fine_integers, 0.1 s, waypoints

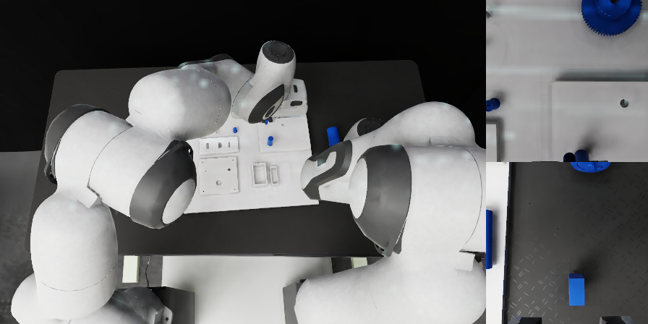R 331 -309 77, 0 0 -100, 9 -100 0, 30. L 495 -113 113, -4 4 -100, 3 -100 -4, 11. Camera 15 -39 1057, 35 0 -94, -4 -100 -1
33054,-30941,7694,31350,1452,-57,3019,49528,-11339,11291,-30972,-538,662,1105

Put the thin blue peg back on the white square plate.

32149,-31584,6794,31449,1527,-36,3147,51873,-16642,7571,-31390,-490,155,0
